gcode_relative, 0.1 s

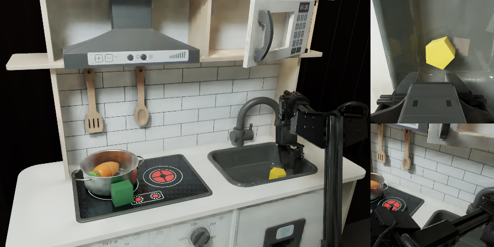R 319 -215 7, -22 2 -98, 97 -14 -22, 33. Camera -196 334 391, 83 -40 -38, -42 -91 3

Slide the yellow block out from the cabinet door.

G91 G1 X-0.3 Y-0.3 Z-3.1 A-0.1 B0.0 C0.6 S32.8
